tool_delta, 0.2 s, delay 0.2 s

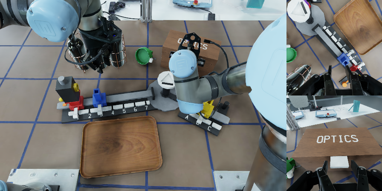R 194 570 564, 28 64 71, 93 0 -36, 62. L -144 471 424, 0 100 -1, -52 -1 -86, 38. Camera 702, -1 84 54, 100 1 0

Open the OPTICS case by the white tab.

R499500504501499500459 L500500500500500500499
